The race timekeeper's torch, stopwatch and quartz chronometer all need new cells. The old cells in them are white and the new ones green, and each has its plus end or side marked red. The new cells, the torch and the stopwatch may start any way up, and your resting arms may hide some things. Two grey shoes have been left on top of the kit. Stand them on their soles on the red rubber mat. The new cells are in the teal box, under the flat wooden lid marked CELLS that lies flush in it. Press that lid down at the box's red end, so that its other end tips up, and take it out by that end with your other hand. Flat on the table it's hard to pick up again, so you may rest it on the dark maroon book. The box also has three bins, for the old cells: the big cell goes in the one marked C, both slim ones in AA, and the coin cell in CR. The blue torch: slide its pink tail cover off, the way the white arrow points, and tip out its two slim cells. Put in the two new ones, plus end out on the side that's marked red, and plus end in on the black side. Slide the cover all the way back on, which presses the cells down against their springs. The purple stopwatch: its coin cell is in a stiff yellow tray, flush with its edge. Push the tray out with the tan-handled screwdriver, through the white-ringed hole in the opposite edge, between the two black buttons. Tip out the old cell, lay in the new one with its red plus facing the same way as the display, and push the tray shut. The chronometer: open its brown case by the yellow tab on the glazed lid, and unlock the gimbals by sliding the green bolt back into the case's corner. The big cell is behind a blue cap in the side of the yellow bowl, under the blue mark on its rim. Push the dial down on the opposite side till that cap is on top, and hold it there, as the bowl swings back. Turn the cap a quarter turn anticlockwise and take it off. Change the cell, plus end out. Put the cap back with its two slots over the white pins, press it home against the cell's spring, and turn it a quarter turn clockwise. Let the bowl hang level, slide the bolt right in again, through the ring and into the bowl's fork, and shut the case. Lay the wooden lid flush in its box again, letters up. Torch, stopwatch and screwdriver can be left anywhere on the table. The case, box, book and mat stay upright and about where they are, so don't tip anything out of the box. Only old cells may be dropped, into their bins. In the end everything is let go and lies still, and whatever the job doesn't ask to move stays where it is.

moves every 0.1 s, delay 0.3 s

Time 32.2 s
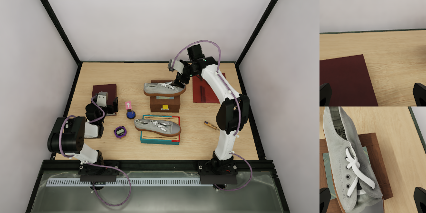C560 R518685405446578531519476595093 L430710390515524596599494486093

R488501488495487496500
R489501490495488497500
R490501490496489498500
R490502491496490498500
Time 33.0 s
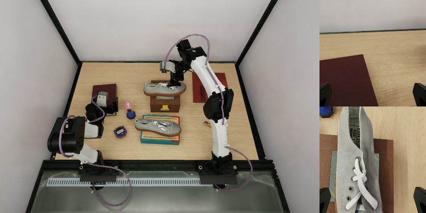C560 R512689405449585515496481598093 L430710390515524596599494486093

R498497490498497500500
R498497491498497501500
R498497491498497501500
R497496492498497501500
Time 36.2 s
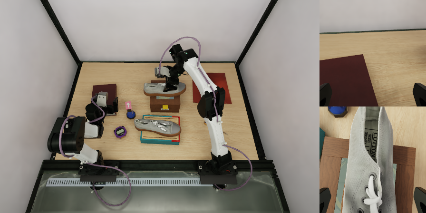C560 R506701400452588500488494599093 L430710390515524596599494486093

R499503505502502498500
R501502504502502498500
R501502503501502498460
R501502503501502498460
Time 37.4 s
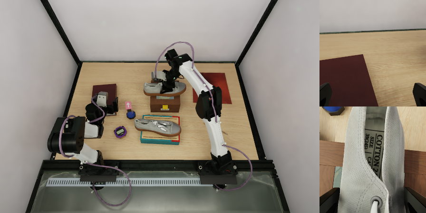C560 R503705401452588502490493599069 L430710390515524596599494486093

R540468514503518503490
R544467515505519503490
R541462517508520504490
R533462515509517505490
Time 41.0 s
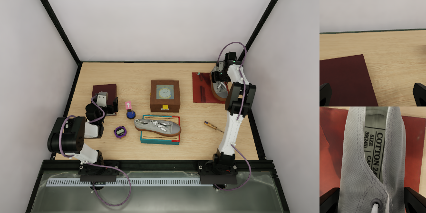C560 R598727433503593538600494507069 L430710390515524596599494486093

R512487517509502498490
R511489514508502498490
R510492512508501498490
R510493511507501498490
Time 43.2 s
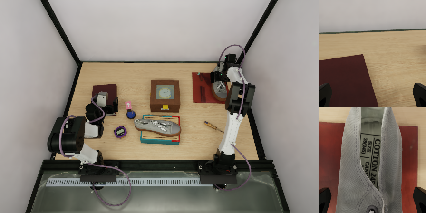C560 R601729438506589545600493502092 L430710390515524596599494486093

R498474491
R497451482
R487435471499496500500
R477421463500493499500
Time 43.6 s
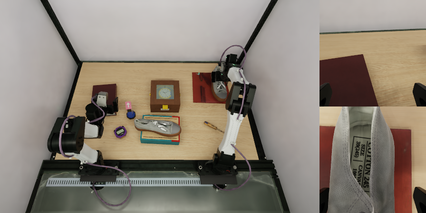C560 R602729438507589545600492502092 L430710390515524596599494486093

R479436470500494499500
R472456470498491499500
R466477470495489500500
R458487464493486500500
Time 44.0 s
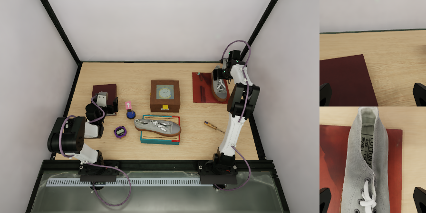C560 R601711432507588548599490504092 L430710390515524596599494486093

R463485469494488500500
R463475471498487500500
R463471472499487500500
R459475466498485500500
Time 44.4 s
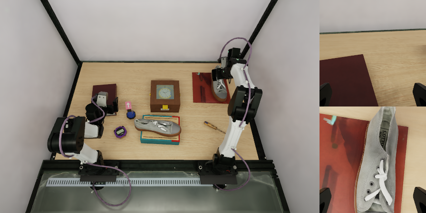C560 R593708424504590544598489514092 L430710390515524596599494486093

R463479471498487500500
R462482470497486500500
R462484468497486500500
R458486464496485500500
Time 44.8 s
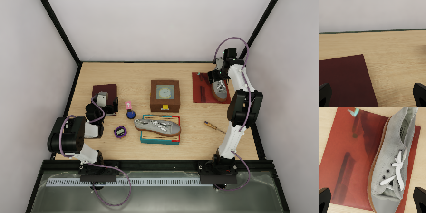C560 R584702417501590544596486525092 L430710390515524596599494486093

R463486468496487501500
R463485468497487501500
R463487467497487501500
R459489461495485500500
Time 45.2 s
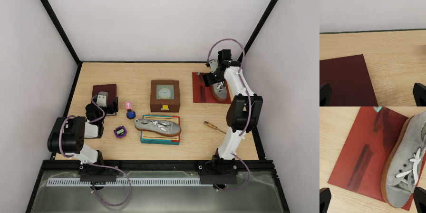C560 R574699410498591542591485537092 L430710390515524596599494486093

R464489467496487500500
R464488467496487500500
R465491465496487500500
R461492460495485500500
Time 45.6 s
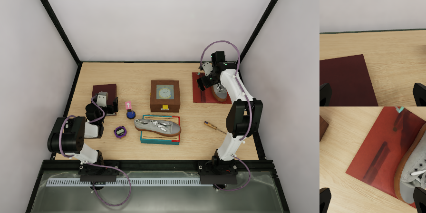C560 R564696403494591541586484549092 L430710390515524596599494486093

R466492465495487500500
R467492465496487500500
R468493464495488500500
R463495460495486499500
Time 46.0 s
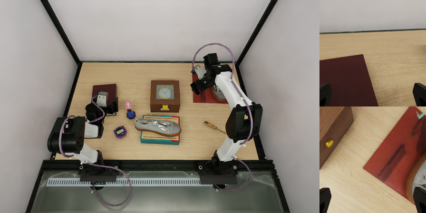C560 R554695395490592538579484560092 L430710390515524596599494486093

R468494464495488499500
R469495464495488499500
R471496464495488498500
R466497460495486498500
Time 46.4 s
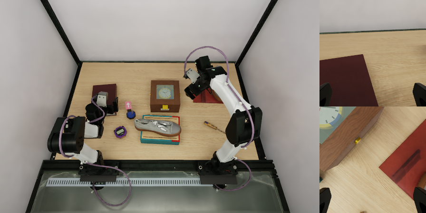C560 R543694388486593535570484570092 L430710390515524596599494486093

R472497464495488498500
R473497464495489498500
R474497464495489498500
R469498461495487497500
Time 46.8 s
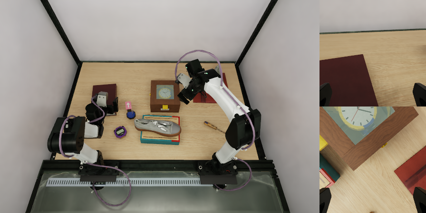C560 R533693380483593531560485579092 L430710390515524596599494486093

R474497465496489498500
R475498464496490497500
R476499465496490497500
R472499462496489497500
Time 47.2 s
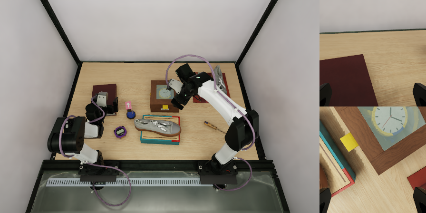C560 R523693371481594526549486586092 L430710390515524596599494486093

R476499467495491498500
R476502468495491497500
R476505470495491497500
R471507468495490497500
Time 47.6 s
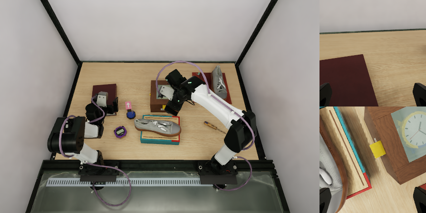C560 R513694362479595522535486593092 L430710390515524596599494486093

R474508471495492497500
R477508475495493497500
R481506481496495498500
R481505483497495498500
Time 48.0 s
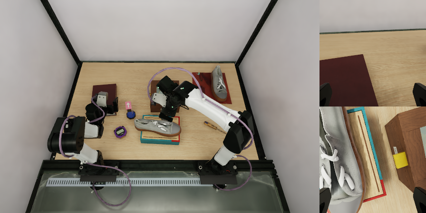C560 R506696354479596518525487596092 L430710390515524596599494486093

R482503484497496499500
R483501486498497499500
R486499490498498500500
R486498492
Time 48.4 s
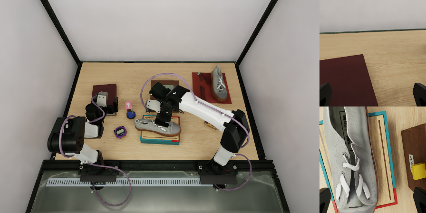C560 R501699349480597514518489598092 L430710390515524596599494486093

R487498493498499500500
R487498492499498500500
R487498492
R489498493
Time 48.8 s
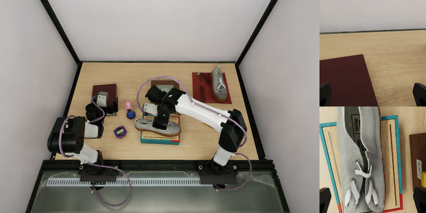C560 R499701347481597513515490598092 L430710390515524596599494486093

R491497495
R493497497
R494496498
R495496498
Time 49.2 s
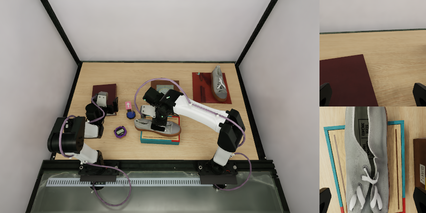C560 R497701345480597512513490599092 L430710390515524596599494486093

R495496498
R496496498
R499498497
R501500497
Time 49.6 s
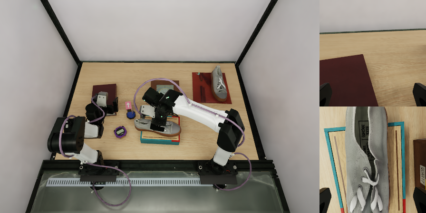C560 R495700345480597513513490599092 L430710390515524596599494486093

R503501497
R503501498
R502501499
hold
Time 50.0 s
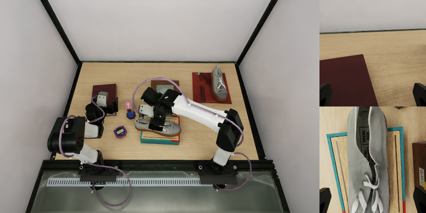C560 R495700345479597513514490599092 L430710390515524596599494486093

hold
hold
hold
R497514501500498501500
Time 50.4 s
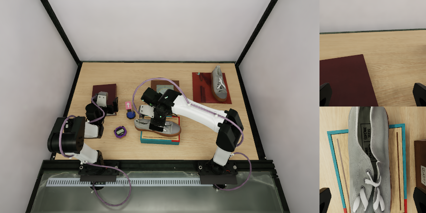C560 R495700345481597512514490599092 L430710390515524596599494486093

R495529501
R495529501
R494536501
R491534502
R489538503
R490541502
R492530502
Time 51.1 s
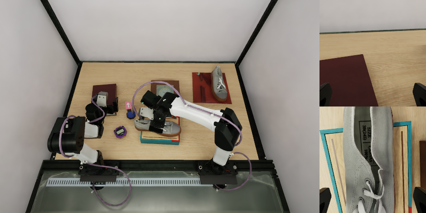C560 R494708345481597512514491599092 L430710390515524596599494486093

R494518501
R495508500
R497505499
R500506498500498501460
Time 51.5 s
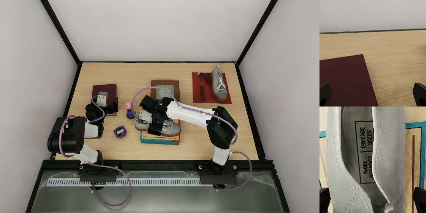C560 R493717346481598511513491599092 L430710390515524596599494486093

R501506497499498500460
R501503498499499500460
R501502499500499500460
R502502500500499499460
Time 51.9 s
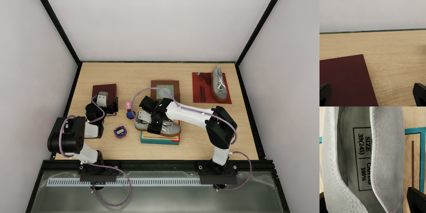C560 R492718346480597512513491599067 L430710390515524596599494486093

R502502500500499499460
R505480503500501500490
R508458507500502500490
R517452517500507500490
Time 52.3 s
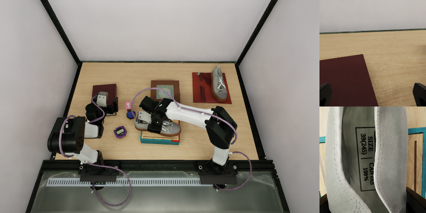C560 R492718346480597512513491599067 L430710390515524596599494486093

R522448527502511502490
R529455534503514502490
R527464524502511502490
R525463523503512503490
R524460527504513504490
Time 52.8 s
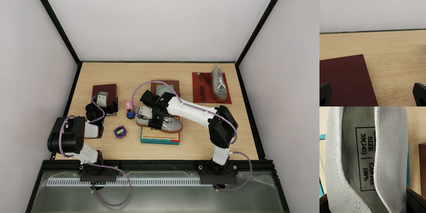C560 R496711352483598512520492598067 L430710390515524596599494486093

R528457534505516505490
R523460530506513505490
R525465530506514505490
R526468528505514504490
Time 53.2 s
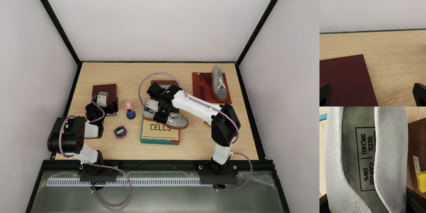C560 R503707359485598512531493595067 L430710390515524596599494486093

R530467533505516504490
R524468529506514504490
R526471531506514504490
R526477530505515503490
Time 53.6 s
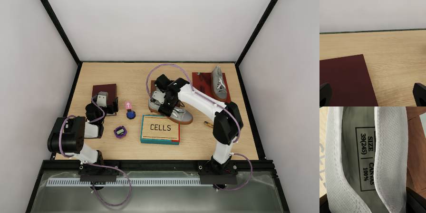C560 R511704367486598515543492590067 L430710390515524596599494486093

R530477535505517503490
R524478531505514503490
R525483533505514502490
R526489533504515501490
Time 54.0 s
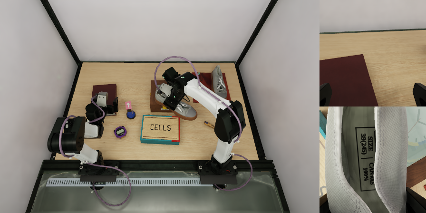C560 R519701375487597519555491583067 L430710390515524596599494486093

R530490538504517501490
R524488532504514502490
R526487535505515502490
R526488535506515502490
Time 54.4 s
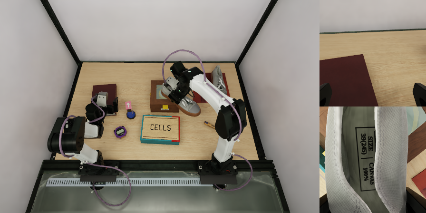C560 R526701384489597521566491575067 L430710390515524596599494486093

R529489541506517502490
R525489535506514501490
R526490537506515501490
R526490538507515501490
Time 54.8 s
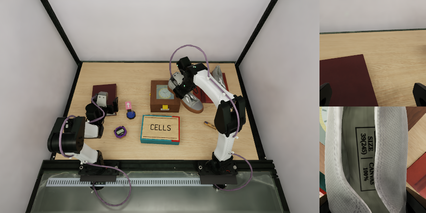C560 R534703392492597522575492565067 L430710390515524596599494486093

R530490543507517502490
R526489536507515501490
R528491537507515501490
R528491537507516501490
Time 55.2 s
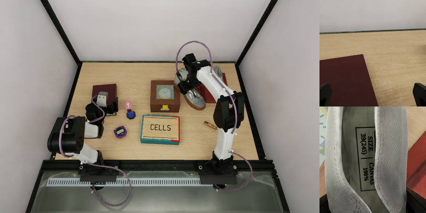C560 R541705401495597523583492555067 L430710390515524596599494486093

R531492543507517501490
R526491536507514501490
R529495534507515500490
R529497533506515500490
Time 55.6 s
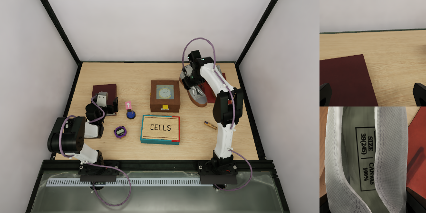C560 R548708410497597525590492543067 L430710390515525596599494486093

R531498540507517500490
R526494535507514500490
R529498532507515500490
R529500531507515500490
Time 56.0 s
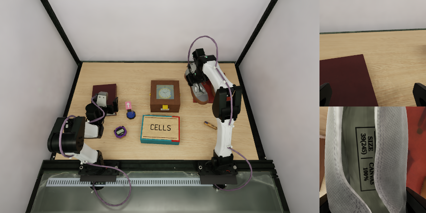C560 R556713420501597525595492529067 L430710390515525596599494486093

R530501538508516500490
R527498534508513499490
R528502533507514499490
R527503530506513499490
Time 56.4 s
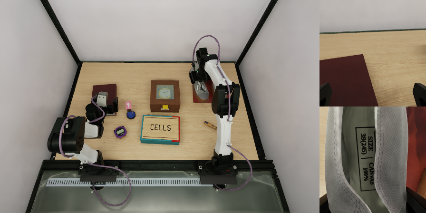C560 R562718425503597525598492519067 L430710390515525596599494486093

R526502532507513499490
R525502526505512499490
R521503516503510498490
R517500512502507498490
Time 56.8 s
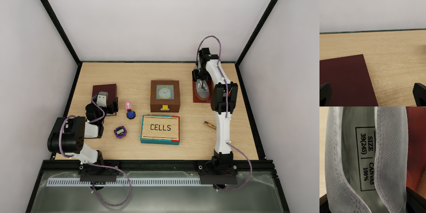C560 R568724434505596527599492509067 L430710390515525596599494486093

R513497508502506498490
R510492508503504499490
R510491507503504498490
R510490507503503498490
